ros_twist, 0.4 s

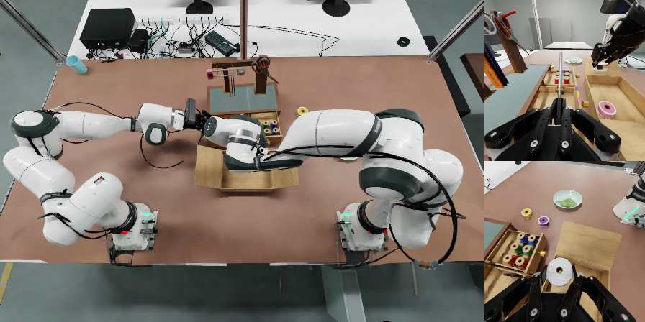R 284 -71 151, 13 -54 -83, -96 -29 3, 57. L 432 133 128, 6 -90 -43, -100 -7 0, 18. Camera -110 8 1027, 37 1 -93, 0 -100 -1

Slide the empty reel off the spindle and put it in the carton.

right_twist: {linear: {x: -0.083, y: -0.012, z: -0.079}, angular: {x: -0.26, y: -0.10, z: 0.08}}
right_gripper: {position: 0.016}
left_twist: {linear: {x: 0.000, y: 0.003, z: 0.001}, angular: {x: 0.00, y: 0.00, z: 0.00}}
left_gripper: {position: 0.000}
